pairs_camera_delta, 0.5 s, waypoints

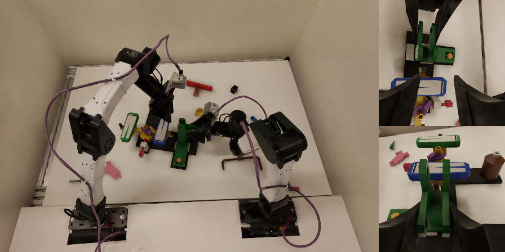R -1 16 950, -99 -12 9, 15 -83 54, 34. L -67 -42 871, 70 58 41, -9 64 -76, 49. Camera 945, -1 -51 -86

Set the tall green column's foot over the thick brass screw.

R: position x=+2 y=+18 z=+8 rotation rx=-0.5 ry=+2.2 rz=-0.9 grip=-13 | L: position x=+0 y=+0 z=+0 grip=+1
